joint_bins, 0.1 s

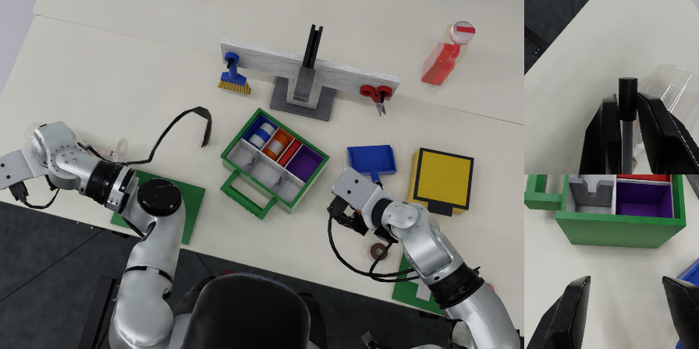R joints -57 -70 43 -21 53 49 31, 285 -88 91, 27 59 -76, 93 -36 5, 49. L joints -74 20 90 8 -9 39 71, 218 434 76, -5 49 -87, 73 62 30, 12. Camera 74 -2 940, 25 6 -97, 24 -97 0

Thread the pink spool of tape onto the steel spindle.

128 128 128 128 128 128 128 151 127 129 128 129 129 127 128 0
